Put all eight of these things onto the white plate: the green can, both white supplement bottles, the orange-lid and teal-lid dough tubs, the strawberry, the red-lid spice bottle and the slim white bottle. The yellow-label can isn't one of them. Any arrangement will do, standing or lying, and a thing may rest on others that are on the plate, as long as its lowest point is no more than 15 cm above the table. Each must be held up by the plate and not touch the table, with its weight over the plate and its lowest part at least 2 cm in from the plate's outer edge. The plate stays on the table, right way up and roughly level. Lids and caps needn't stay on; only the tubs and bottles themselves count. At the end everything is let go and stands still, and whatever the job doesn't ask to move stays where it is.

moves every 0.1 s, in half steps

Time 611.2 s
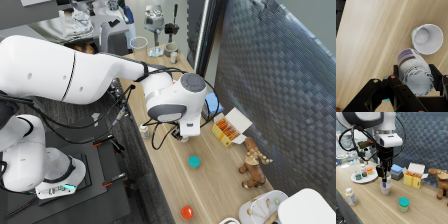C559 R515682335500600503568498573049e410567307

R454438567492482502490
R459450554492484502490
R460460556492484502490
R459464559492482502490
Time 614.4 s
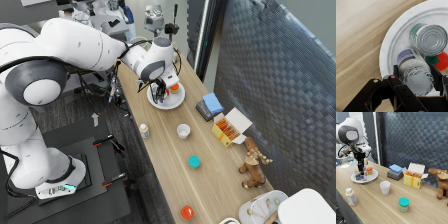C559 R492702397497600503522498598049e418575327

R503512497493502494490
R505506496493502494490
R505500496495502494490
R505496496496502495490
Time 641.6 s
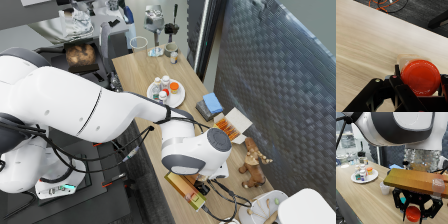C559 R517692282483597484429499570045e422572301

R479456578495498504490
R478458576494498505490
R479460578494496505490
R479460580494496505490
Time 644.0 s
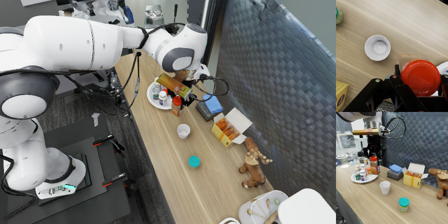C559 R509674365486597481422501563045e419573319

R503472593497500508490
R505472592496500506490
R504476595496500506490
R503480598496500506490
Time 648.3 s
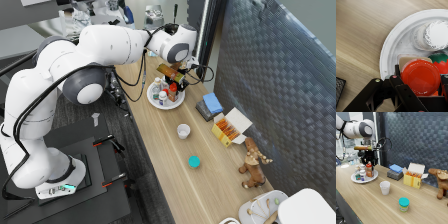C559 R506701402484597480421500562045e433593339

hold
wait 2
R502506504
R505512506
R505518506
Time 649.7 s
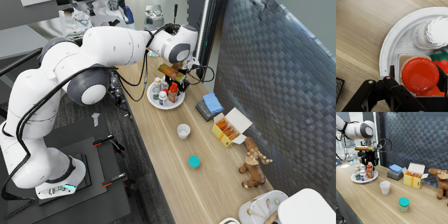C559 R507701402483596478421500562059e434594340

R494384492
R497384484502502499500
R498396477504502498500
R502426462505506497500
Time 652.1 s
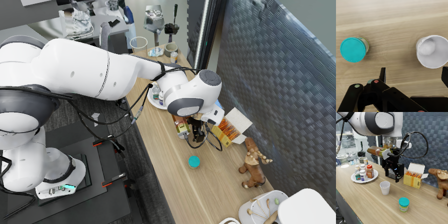C559 R525691335494600495474503597083e424574312

R501522416510526489500
R501522416510524489500
R502522422508518490500
R500520434508512490500
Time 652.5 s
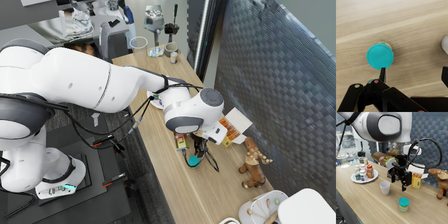C559 R527694323497600497484503599083e424574310

R499518445507508492500
R498516457508504494500
R500516467508502494500
R499518474508500494500
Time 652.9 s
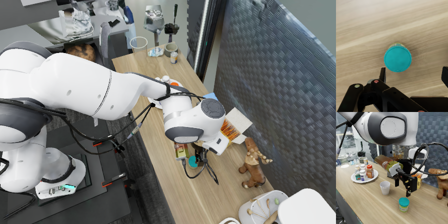C559 R528695314498600497488503599083e424574308

R497522479506500495500
R497524484506500495500
R498524486506500495500
R498524486506498495500
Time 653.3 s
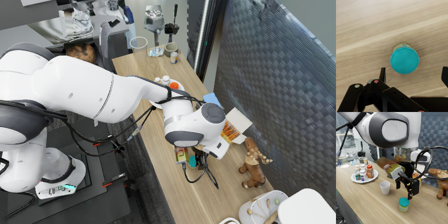C559 R529697312498600497489503599083e425574307

R497524484506498495500
R498520486506498495500
R496516491506500495500
R496514495508500494500
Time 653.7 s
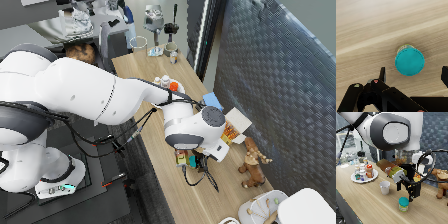C559 R529698310497600497489503599083e426575307

R497512499508500494500
R496510500508498494500
R496510500506498495500
R495508498505498496500
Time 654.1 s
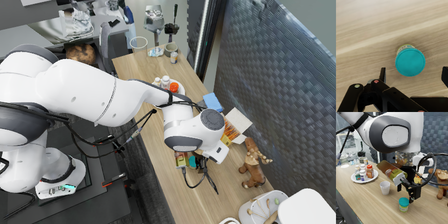C559 R529699309499600499488501599083e426575307

R496504500
R496500502
R497496503
R498492505
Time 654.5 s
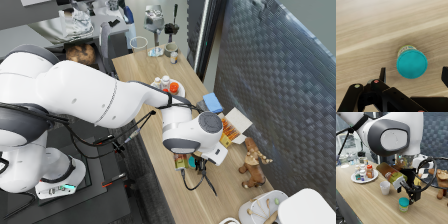C559 R529701309500600499488500599083e426575306

R497492503
R497494503
R496496500
hold
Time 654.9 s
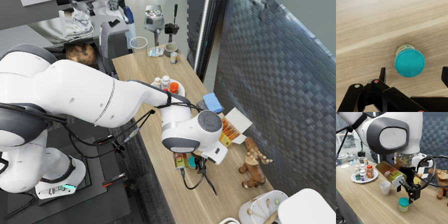C559 R528700310500600500488500599083e425574306

hold
hold
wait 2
R504518500500510500500
R508536498501522497500
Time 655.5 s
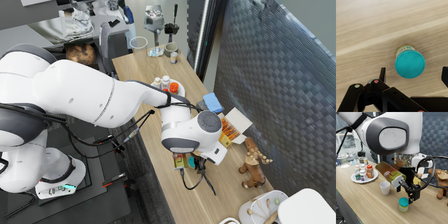C559 R528700310500600500489500599083e425574306

R506552499499520498500
R506568499500514500500
R506566499498508501490
R506558499498506501490
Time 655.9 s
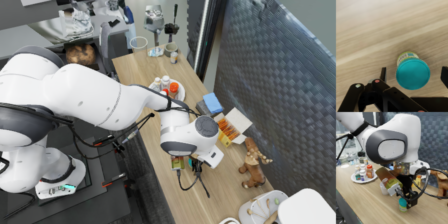C559 R527707309499600500495500600077e428576307

R509540500500506500492
R512524501
R514514502
R514510502
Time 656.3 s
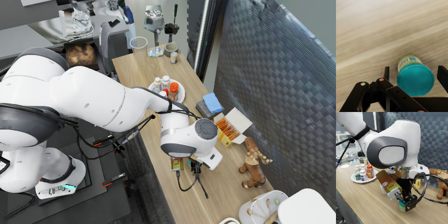C559 R526710309499600500496499600073e429577307

R514510502499502498460
R514510502499502498460
R512510501499502498460
R512510501500502500460
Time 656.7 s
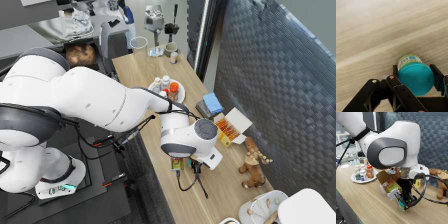C559 R527710309500600500496500600051e430577307

R509506500498502501460
R507506501498500501460
R500484500499500503460
R491460500
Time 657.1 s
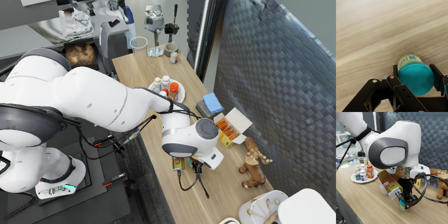C559 R528710309500600500497500600051e430577307

R484436509
R479414516
R467394537498504505490
R454384554498508505490
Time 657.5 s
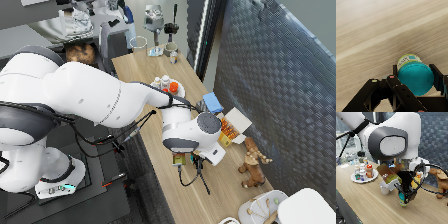C559 R529702313500600502499498600051e427575307

R444394565495512504490
R440408570495514504490
R438428562495514503490
R433442560495518503490
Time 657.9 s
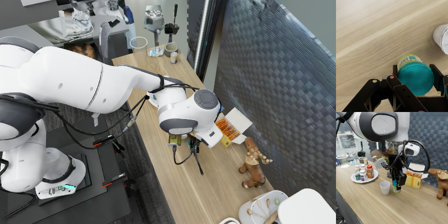C559 R525691326500600502507498600051e420572308

R431450560495520503490
R427454562495522503490
R426456565495524503490
R426458565495526503490
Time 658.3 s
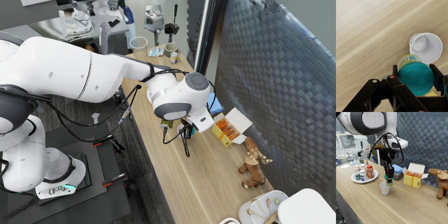C559 R519687339500600502520498598051e415570310

R425460563495526503490
R427462562495528503490
R427464562495528503490
R428466559495528503490
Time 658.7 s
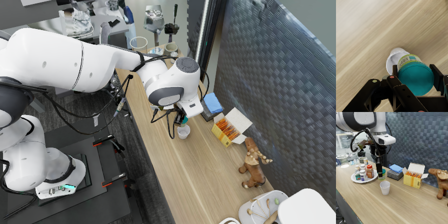C559 R513685353500600503534497594051e412568312

R428466559493528503490
R430466559493530503490
R432466558493530503490
R435464559492528502490
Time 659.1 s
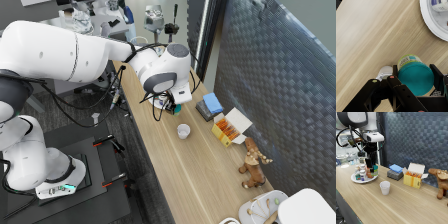C559 R506683366500600503549498587051e409568313

R436464558492528502490
R439464559492528502490
R443462559494526501490
R446462560494524501490
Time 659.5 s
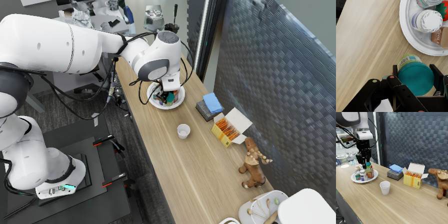C559 R498681379499600503561498579051e408568315

R448462559492524502490
R449464561492522502490
R451466562491520500490
R455472565491518500490
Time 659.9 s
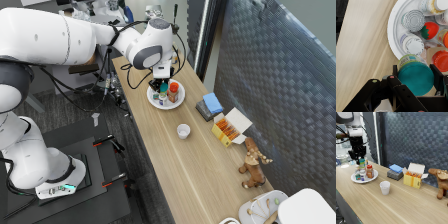C559 R491677392500600504570498571051e406568318

R459484565491514500490
R462496566493510499490
R471500551491508500490
R479512536493504499490
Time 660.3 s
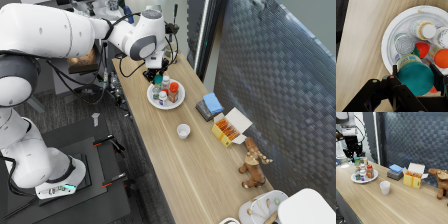C559 R485678404500600504574498567051e407569321

R488520527493502499490
R495532513495500498490
R503538507496500495490
R505538502496498495490
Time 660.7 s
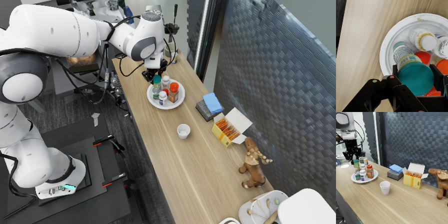C559 R483684408499600503575499566051e410571324

R505526496496498495490
R501518493496498495490
R499512489496498495490
R499508487496498495490
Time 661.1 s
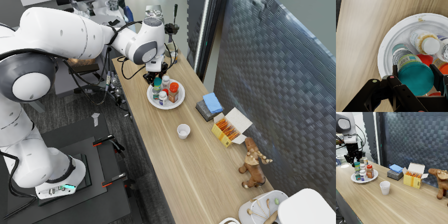C559 R484689408498600502575500566051e412572326

R496508486496498495490
R496510486496498495490
R495510485494498496490
R494512483494498496490
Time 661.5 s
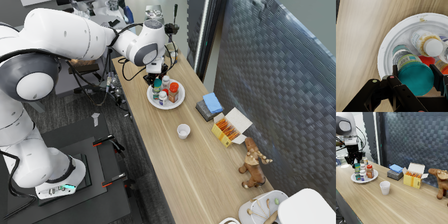C559 R483691408498600502575501566051e413573327

R495506485496498495490
R496500486496498495490
R496494486496498495490
R495490485496498495490
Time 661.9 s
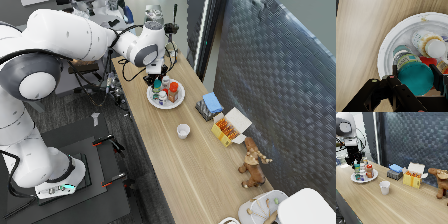C559 R483693408497600502575501566051e414573328

R496490486497498495490
R496490486497498495490
R496490486497498495490
R495490485
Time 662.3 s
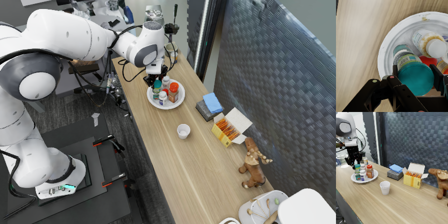C559 R483693408499600500575501567051e413573328

R496490486
R498492490
R499494494
hold
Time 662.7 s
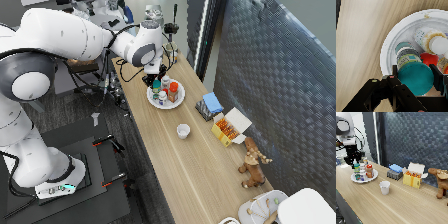C559 R483691406500600500574500567051e412572326

hold
R501504502
R501504502
R502502504
R502502504
R502502504
R503502503
R503502503
R503502503
R504508509
R503514516
R503520516
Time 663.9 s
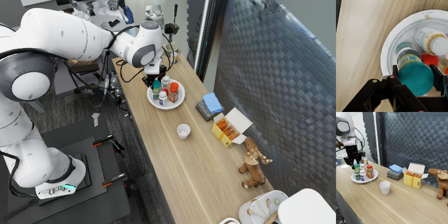C559 R482692406500600500574500567051e412572327

R502522514
R505518511498502501516
R506512508498502501516
R505508506498500501516
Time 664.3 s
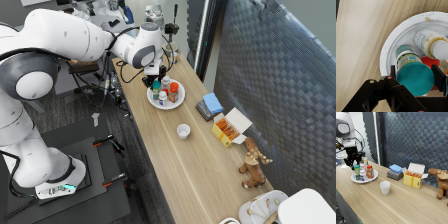C559 R482694407500600500574500567061e413573327

R505506506498500501510
R502490504
R501474502497500503500
R497446499
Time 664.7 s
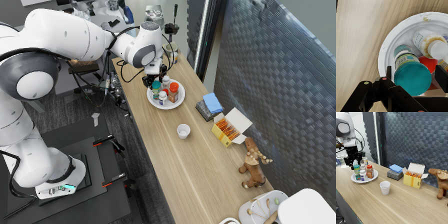C559 R483693408500600500574499567067e412573327

R496422495
R487404491497500503521
R477396489497500503521
R467404486500500504519
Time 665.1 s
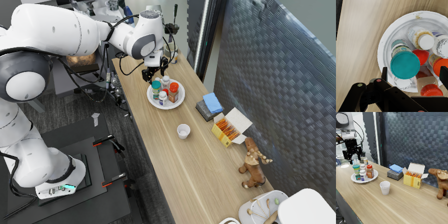C559 R484681408502600500574499567083e409571325

R460418485500500504510
R464446488
R466470489499500507500
R470490492499502507500
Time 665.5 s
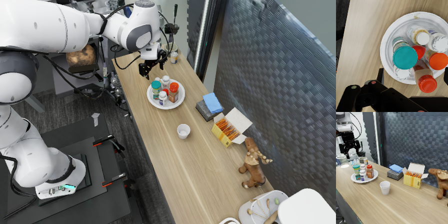C559 R483673407503600500574497567088e405568322

R472498491500502509500
R473498490500502509500
R474498492500502509500
R479496492499500507500
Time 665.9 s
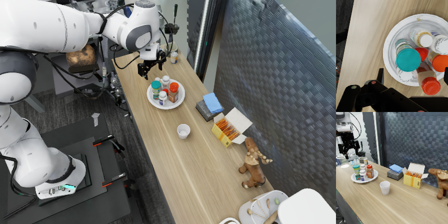C559 R481673407501600500575499566088e405568322

R486496493
R492496493
R497496495
R500498496
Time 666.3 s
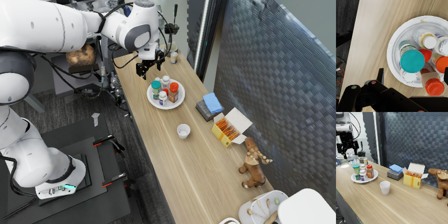C559 R479673406499600500575501566088e405568321

hold
hold
hold
hold
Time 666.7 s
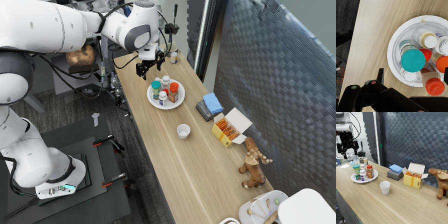C559 R479673406499600500575501567088e404568321

hold
hold
hold
hold
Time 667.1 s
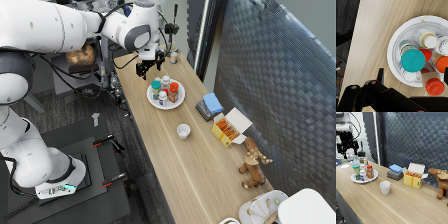C559 R479673406499600500574501567088e404568321

hold
hold
hold
hold
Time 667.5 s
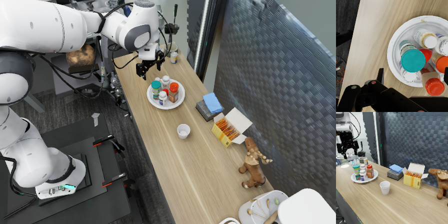C559 R479673406499600500574501567088e404568321

hold
hold
hold
hold
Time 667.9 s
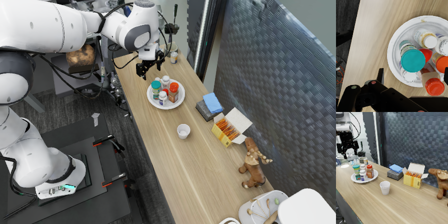C559 R479673406499600500574501567088e404568321

done
